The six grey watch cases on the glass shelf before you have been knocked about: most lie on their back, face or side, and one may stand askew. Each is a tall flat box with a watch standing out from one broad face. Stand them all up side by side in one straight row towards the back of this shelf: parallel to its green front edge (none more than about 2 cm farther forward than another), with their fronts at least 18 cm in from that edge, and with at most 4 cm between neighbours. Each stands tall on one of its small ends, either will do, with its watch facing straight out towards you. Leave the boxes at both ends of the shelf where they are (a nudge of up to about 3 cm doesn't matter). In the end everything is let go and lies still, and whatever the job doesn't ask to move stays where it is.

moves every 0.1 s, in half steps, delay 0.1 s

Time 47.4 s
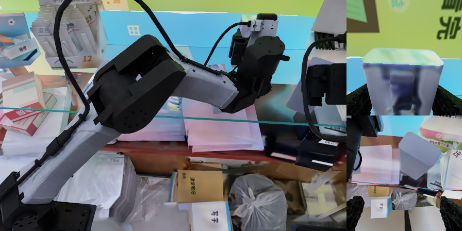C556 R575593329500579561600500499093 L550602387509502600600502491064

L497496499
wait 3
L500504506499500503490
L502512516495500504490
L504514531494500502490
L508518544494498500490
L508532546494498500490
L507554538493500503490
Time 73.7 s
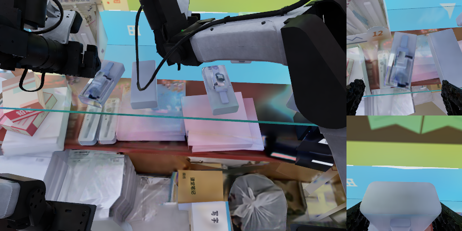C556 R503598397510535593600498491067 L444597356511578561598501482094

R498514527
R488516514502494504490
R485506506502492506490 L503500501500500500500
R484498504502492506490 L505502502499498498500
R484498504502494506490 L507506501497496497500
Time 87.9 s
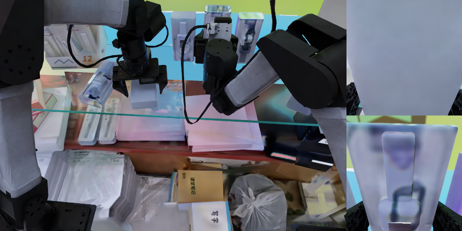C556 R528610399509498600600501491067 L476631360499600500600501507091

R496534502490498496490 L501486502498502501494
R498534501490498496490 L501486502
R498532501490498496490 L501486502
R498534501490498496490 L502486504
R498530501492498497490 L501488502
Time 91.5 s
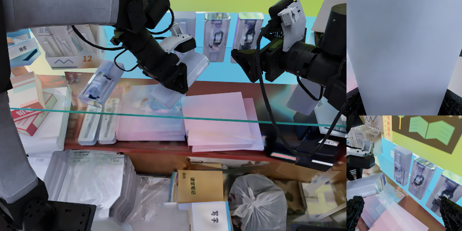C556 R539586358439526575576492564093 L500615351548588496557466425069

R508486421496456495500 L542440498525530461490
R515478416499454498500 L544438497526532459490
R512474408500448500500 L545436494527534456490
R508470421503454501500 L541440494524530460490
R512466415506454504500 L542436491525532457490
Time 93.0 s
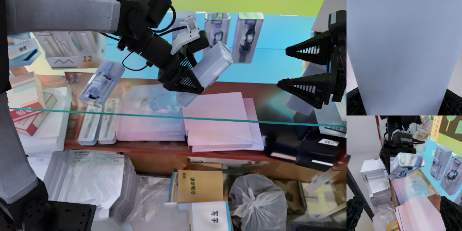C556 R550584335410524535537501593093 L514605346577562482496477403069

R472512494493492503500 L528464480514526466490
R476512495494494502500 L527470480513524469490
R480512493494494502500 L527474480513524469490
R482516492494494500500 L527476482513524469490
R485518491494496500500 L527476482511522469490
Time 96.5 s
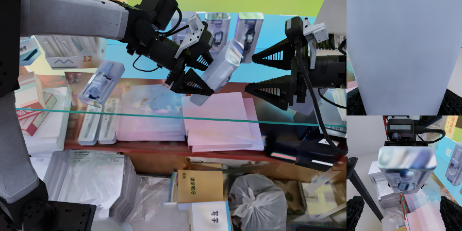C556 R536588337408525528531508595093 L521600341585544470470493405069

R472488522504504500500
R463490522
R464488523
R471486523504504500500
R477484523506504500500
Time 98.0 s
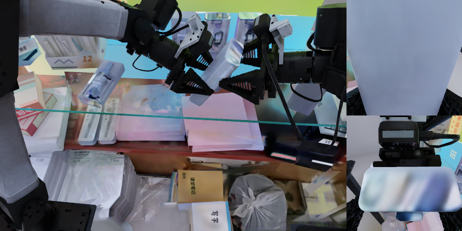C556 R525589340408527528531510595086 L521600341585544470470493405069

R496476512509500501500
R496478510509500501500
R498480510507500501500
R499486507
R500492504
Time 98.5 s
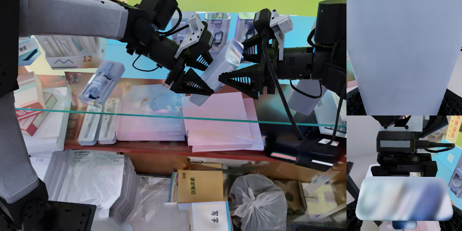C556 R524587341408525529531507595082 L521600341585544470470493405069

R500494504
hold
R500500500502500499468
R500502500500500500468
R499500498500498500481
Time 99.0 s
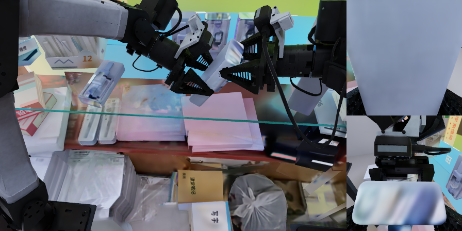C556 R524586342408525530532506595070 L521600341585544470470493405069

R499500498500498500481
R499502498500498500481
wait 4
L500500500501500502526
L500500500500500500526
L500500500500500500520
R500496496
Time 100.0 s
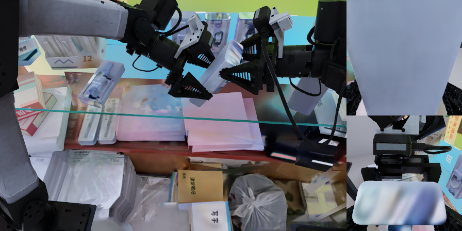C556 R524586342408525529532507595070 L521600341585544470470493405093

R500496496
R500496496
R500496496
R501496497
R510498487498498501490 L487498495499502503500
R519498477496494500490 L472496490495506504500
R527492493497502499490 L456484503497504503500
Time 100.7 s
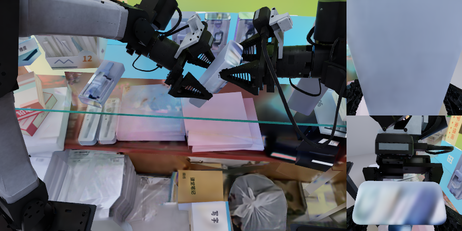C556 R524587341407525528530507595070 L521600341584544469469493405094

R535486511500512500490 L445472518499500503500
R518496543494524496490 L433466543502486506500
R500510563488530492490 L430466551501476508500
R491516577482540488490 L426478550500468515500
R491528584479548485490 L421494550498460520500
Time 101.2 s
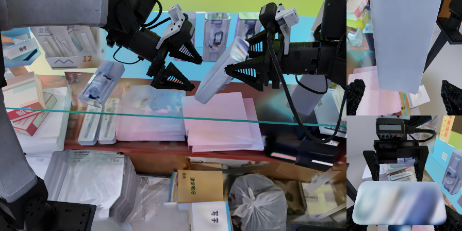C556 R527586344409527532535508593070 L511598345584548474476490403094

R502530573479554485490 L419512544492454527500
R513528568481558484490 L417526541486450530500
R523524560483562485490 L420528542486450530500
R527524556483562485490 L420530542488448529500
R534522551485562485490 L421528544490446528500
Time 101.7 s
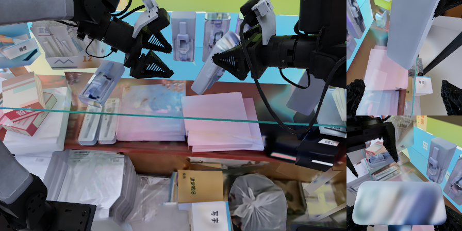C556 R525590354423539551559512580070 L495596355580559498507487401094

R540516549488562486490 L421526544492446527500
R545512546489564485490 L422524547493446525500
R549510545489564485490 L420524548495444526500
R554508542492562486490 L420524546497444525500
R561508542492562486490 L420522546499444524500
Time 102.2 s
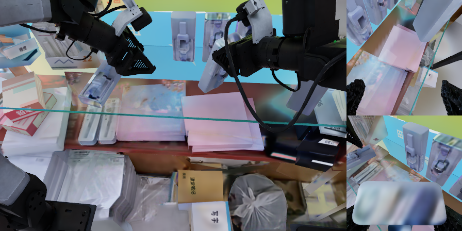C556 R528593359444550566580511559070 L481600360567572518540485410094

R571512540492562486490 L418520547501444523500
R574514537491562484490 L416520548501444523500
R583516537489560485490 L414520544502442525500
R590518534489560483490 L414520542504442524500
R603512535489558483490 L414522538504442524500
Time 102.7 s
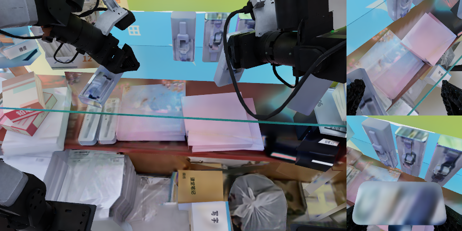C556 R537594364466557575593507536070 L469603365550581533565490425094

R612504536491556482490 L411522537502442525500
R594502528495546487490 L433514532503456518500
R596498527495540489490 L436516529503460518500
R597498529495536493490 L436520524501460519500
R593494531496534495490 L439520521499464520500
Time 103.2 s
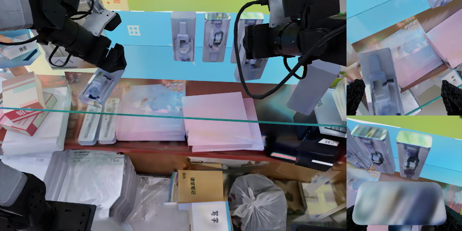C556 R549595368487563577599501516070 L457606369529586542584498446094

R599496535498534496490 L438526517493462520500
R593500531497530497490 L437536511488462522500
R585504528497528497490 L442538507485466521500
R571506536499524498490 L453544506478476520500
R551506540501518497490 L463540509476482516500
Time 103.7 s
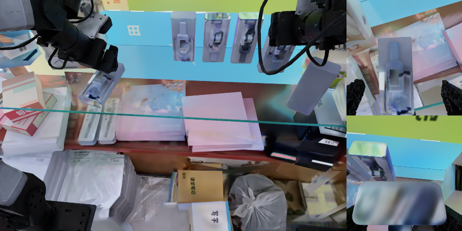C556 R566593374500565576600501499070 L449610369511590542593505464094

R544508543502516499490 L470534512478488514500
R536504535504514498490 L476528510483490511500
R525502533504510498490 L480524508485492511500
R516502533506508498490 L483520511487494510500
R512504534506508498490 L485520515489496509500
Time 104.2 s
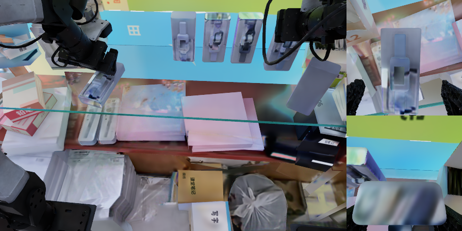C556 R571596379504566575600500495070 L447614370506594533594505467094

R513506531506506498490 L486520514489496509500
R511502532506506498490 L485522511489496509500
R512494530508506499490 L485518511490496508500
R515492531510508498490 L485518511492496508500
R519496531508508499490 L486518514492496508500
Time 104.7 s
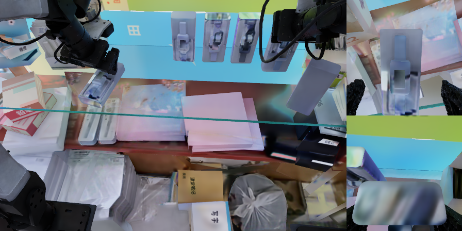C556 R570598381503568573600500495070 L447615371505596529594505467094

R521496530508508499490 L486518514492496508500
R520494528508508499490 L486518512494496507500
R518490523509508496490 L486516508494496507500
R515488522509508496490 L486514508494496507500
R515488522509508496490 L485516506494496507500
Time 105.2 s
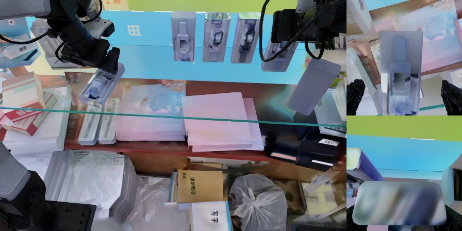C556 R571599382503568573600501495070 L447615372505596528594505467094

R515488522510508498490 L486514508494496507500
R515490520510508498490 L485514506496496506500
R514494514506506498490 L489508505
R514496507503506497490 L493502503
R510498502
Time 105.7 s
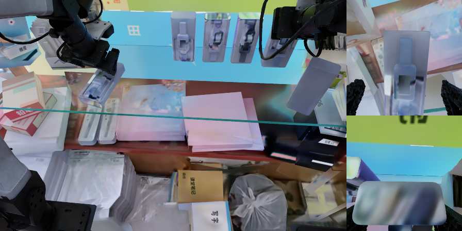C556 R571598384504566575600501494070 L446617373502596527595506469094

R506498500
hold
hold
hold
hold
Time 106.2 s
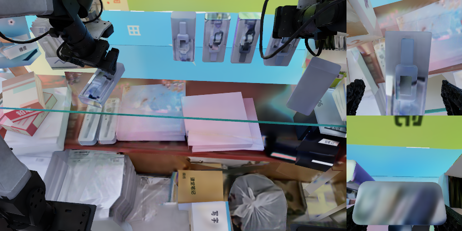C556 R573598385507565576600499492070 L445617373502596527595507469094

hold
R499506507 L498508486490500502500
R500510515498498501490 L497516473479502502500
R502516532 L496528465466502506500
R505522543 L495536463456502508500
R505526543 L496542465449500508500
R501528539 L496544465445500508500
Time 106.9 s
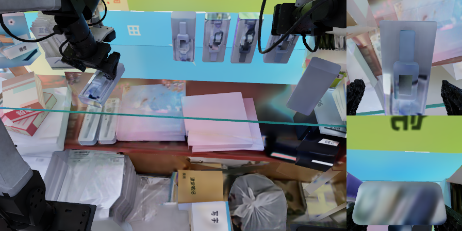C556 R574600390508566575600499490070 L445621371499599512595505468094

R498524520 L497544471449500508500
R493520509499494503490 L499540477455500506500
R491512504499494503490 L500530478465500504500
R490508502499494503490 L501520480475500502500
R490508502499494503490 L499508477483500501488
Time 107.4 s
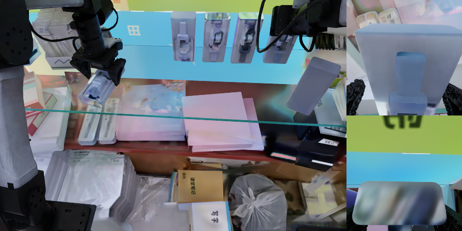C556 R575603393509566575599499489070 L445629373494599490595502467094

R490508502499494503490 L499502477487500499488
R490506502499494503490 L499502477489500500493
R490506502499494503490 L501502480489500500500
R492504501499494503490 L501502480489500500500
R494502500 L501502480491500499500
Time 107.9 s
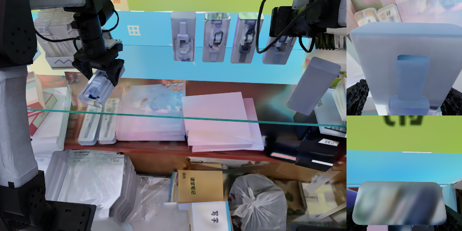C556 R575604393508567574600499490070 L444630372493599487595502468082

R496500500501498502514 L501504482491500499500
R498500501501500502514 L503502486493502499500
R500500500500500500512 L502504488
R501504497 L503504492
R500506496 L503502497
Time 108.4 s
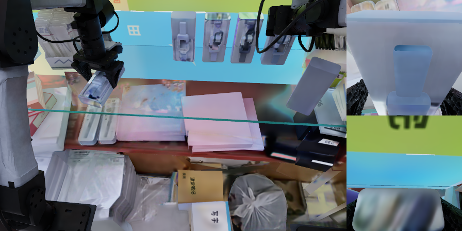C556 R574604394506566575600500492082 L444630370493598483595502467082

R500506496 L504502498
R500506496 L504502498
R500506496
R501504491 L502502499500500500468
R501502487 L502500499500500500468
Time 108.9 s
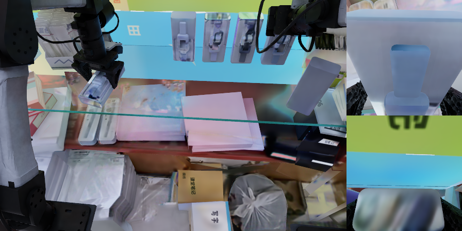C556 R574604394506566575600500492082 L444630370493598483595501468082

R501498476 L497488488496502502483
R501492465 L496474480492502501483
R497486451496500500500 L503462501502498499483
R494474438494500500500 L511450526514496496490
R495458435498500501500 L529456533530496494490
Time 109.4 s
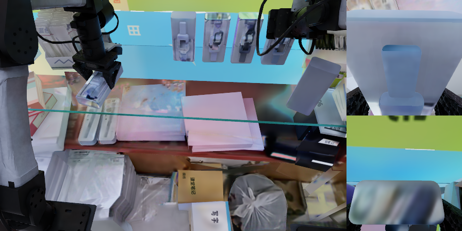C556 R574605392506567574600500492082 L444629369493598480595500468069

R499456435 L544466527540494492490
R503458438502506495506 L549458504550492490490
R506462441506508489506 L557438496558492489490
R510462440509514481506 L556422509568492487490
R513458443514518477500 L553416530572490485490
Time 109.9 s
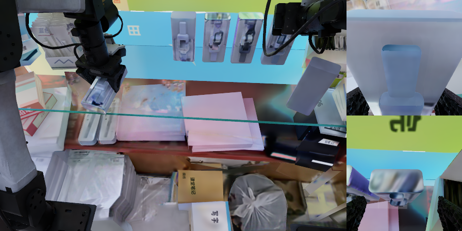C556 R575596385508564577600498491088 L450627363496600493595502468069

R515452442521522476505 L550420548574488485490
R514448440525524477500 L549422560574486485490
R511450428528526478500 L546420570574486487490
R508450421528528480500 L547412578579486487490
R507452413528530484500 L545408583580484484490
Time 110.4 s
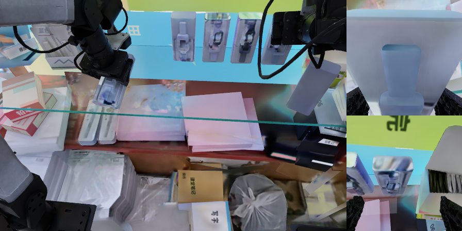C556 R574591374522555580598486483093 L459619363503598522596504471069

R508452410528532489500 L546406585582484483490
R511456407528534495500 L541404585581482482490
R513462400529536497500 L541400585583482481490
R518474423522532500500 L531406574570484482490
R519486421522532502500 L530400572571484479490
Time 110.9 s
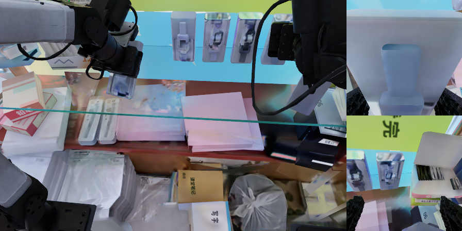C556 R570584359533542584594484471093 L466614369506587549597508475069

R520498412521534504500 L532392571577484477490
R510518398523530508500 L536386567584484474490
R506524400524528512500 L540380566588484472490
R518546417521528513500 L538374566591484469490
R523562434519528514500 L534368566594482465490
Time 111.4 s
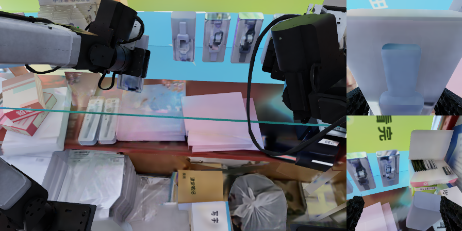C556 R566585346539533586591495460093 L471613374508571570597509479069

R537574452514528512500 L532370562595482463490
R537578465511526511500 L530374557593482464490
R537576478510522509500 L528394553588484466490
R534570484507520506500 L524410547582486468490
R533552491506516504500 L517432547565490475490
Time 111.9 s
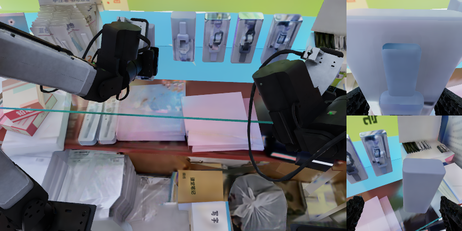C556 R568599340545534583587502451093 L477609379511545589599506485069

R530536494504514500500 L512440545552492479490
R528526495504510498500 L511440541541492483490
R525524492501508497500 L507446538533494486490
R521520489500506496500 L506446530528494489490
R521520489498506494500 L503448533526494489490
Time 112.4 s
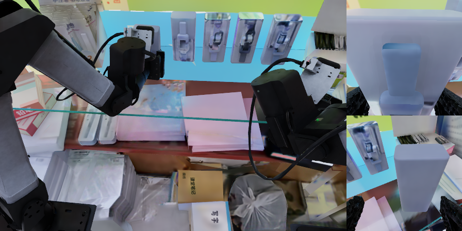C556 R571606341548534581585505447093 L480613385513530595599504485069

R523522488494504492500 L499452535521492489490
R525524487492504490500 L498454538521492489490
R523524488492504490500 L496456536520492490490
R521522487492504490500 L494458533518492491490
R520520485492502490500 L494458528518494492490
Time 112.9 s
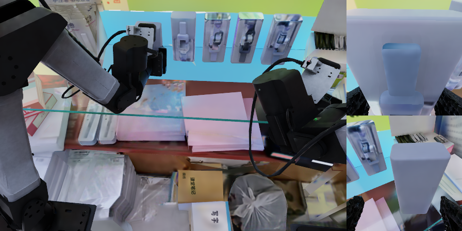C556 R572607342550534580584505446093 L481613389512527596599503487069

R521518487492502492500 L494462528517494493490
R521518487492504492500 L494464528517494493490
R520518485492504492500 L495466526517494493490
R517518484494502492500 L495466519515494494490
R515516485494502492500 L495466515515496494490
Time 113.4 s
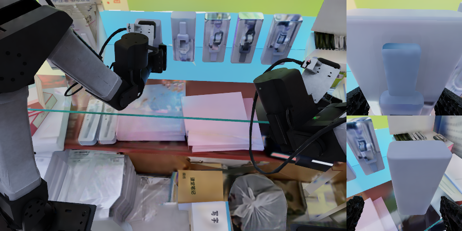C556 R573608343550535579584503445093 L481614392511526596599503488069

R517516484494502492500 L495466513515496494490
R517516482494502492500 L495466513515496494490
R515514485495502493500 L495466513515496494490
R511506491 L495466513513496495490
R507498495 L498466510513496495490
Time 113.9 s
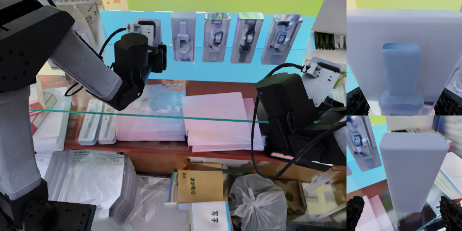C556 R574610341551535578584500446093 L481614392511525596599503488069

R506496498 L499468509510498494490
R504496498 L501468508510498494490
R504496498 L502470506510498494490
R504494498 L502474506508498494490
R502494499 L501480502507498495490
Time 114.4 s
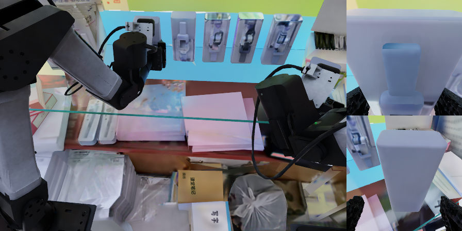C556 R575610341551535578584499446093 L480612393510522597599502489069

R502494499 L501488502
R502496499 L500494500
L502496499
hold
hold
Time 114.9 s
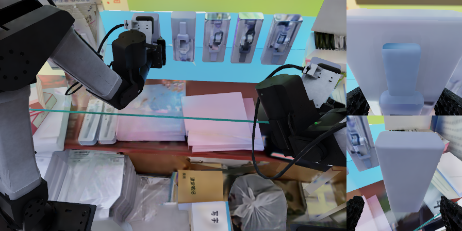C556 R575610341552535578583499445093 L480610394510519598599501490069

hold
hold
hold
R494490507501492502500 L503504507498502501490
R491480515503482503500 L505508517496502502490
R502484532506482504500 L507512534
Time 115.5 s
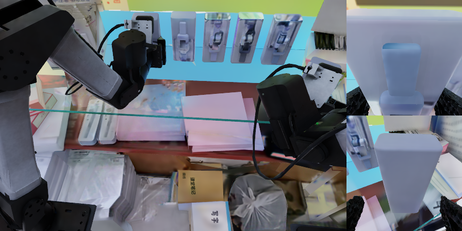C556 R576609341552534578584499445093 L481609394510518598599501490069

R511494547504484505500 L508526544494502502490
R518510553499488503500 L502548542491502504490
R516522554496490502500 L499564535487502505490
R507526543494490500500 L501566519486504508490
R499522533494492502500 L504562509486506508490
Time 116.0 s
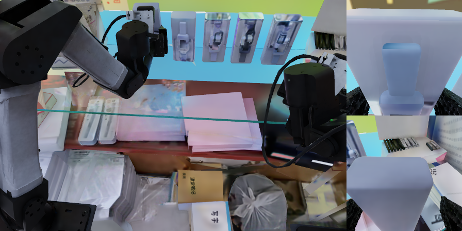C556 R583608346552532579583500445093 L481607402507514599600499493069

R487512527497490503479 L504552500487508505490
R483508522500490504479 L506544498489508505490
R481504521500490504489 L504538498489508505490
R482504518500490504500 L504538498489506505490
R482504518500490504500 L504538498489506505490
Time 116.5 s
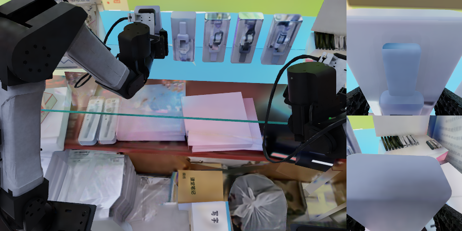C556 R585610348553534578583497445073 L481610403507516598600499493069

R482504518500492504500 L503538497489506505490
R483504518500494504500 L503534497491506504490
R488498514502496504500 L501524497493504503490
R491494510503496503500 L501514497496502502517
R496494506 L501508497499500503517
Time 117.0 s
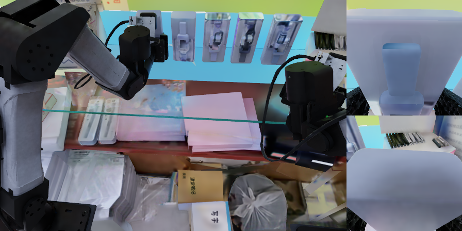C556 R583612349550535579585498447073 L481614403509519598600500490069

R499496503 L501508497499500503514
L499506498
L499504498
hold
R500498500500502500468
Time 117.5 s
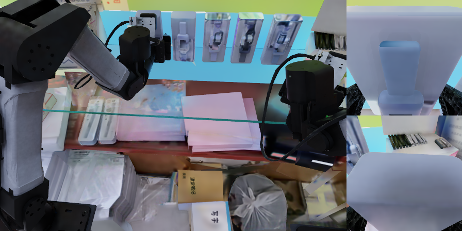C556 R583611350549535580586499449073 L481614403510520598600500490084

R500500500500502500468
R500500500500502500483
R501502497500502500483
R501502497500502500482
R504500490491502495490 L498498490
R509500481482502492490 L496494484
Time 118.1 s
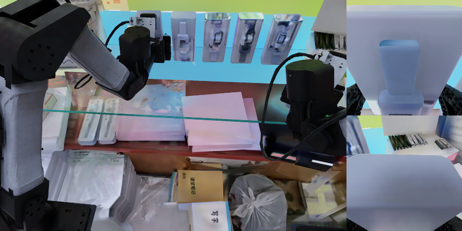C556 R583611350549535580586499449059 L481614403510520598600501490084

R494476492485492495490 L491488467500496500500
R479454502491484499490 L485480452
R472450510495480504490 L488466455503494497500
R452454520493470505490 L500442452507504495500
R436464524491460504490 L511434448506512493500
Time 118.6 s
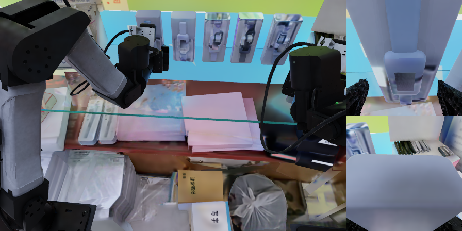C556 R581605351546537581588498452059 L480619398509525596599504490084

R443476519491462504490 L509446453504512494500
R435474520492456506490 L508454451498524496508
R424472521492450506490 L506464448492536497508
R414466523492444508490 L496464439487546499506
R411462521493440509490 L493458440486550497500
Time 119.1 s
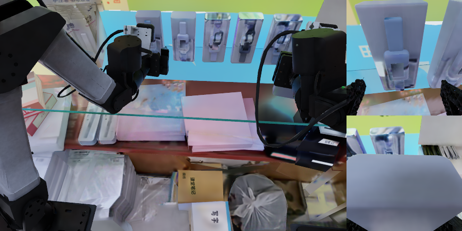C556 R570600357524543587597499474059 L481613388521527594597502478092

R411464515494438511490 L492458443486552497500
R411464511494436511490 L498466438484556498500
R415464505496438512490 L502476432482558499500
R415462503498436512490 L503480429482558499500
R415462498498436512490 L505480429484558498500
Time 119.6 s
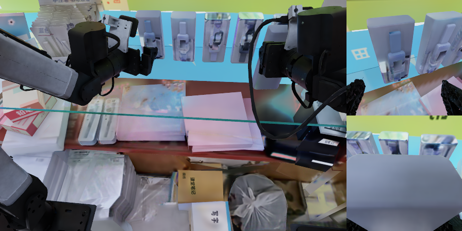C556 R555596361491548587600505507059 L476606381545534583588498453093

R415464498498436512490 L507480428484560498500
R416468496499436513490 L508478432483560496500
R414478492496434512490 L510470435485560495500
R417484487496434512490 L512456441488558492500
R418482484497434514490 L513446443492558490500
